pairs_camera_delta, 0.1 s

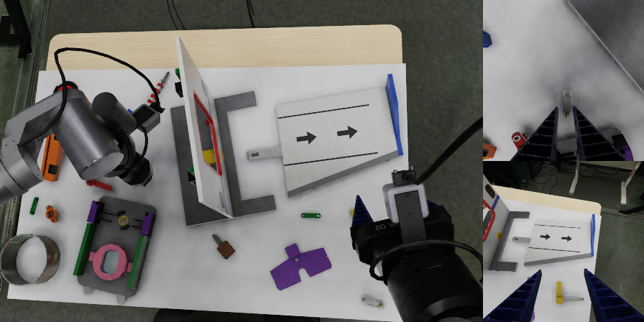R 203 50 637, -8 -56 82, 97 -25 -7, 60. L -214 21 886, 8 19 98, 82 55 -17, 23. Camera 856, -13 -21 -97

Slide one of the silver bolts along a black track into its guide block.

R: position x=+0 y=+0 z=+0 grip=+1 | L: position x=+0 y=+1 z=+1 rotation rx=+0.0 ry=+0.1 rz=+0.1 grip=-23
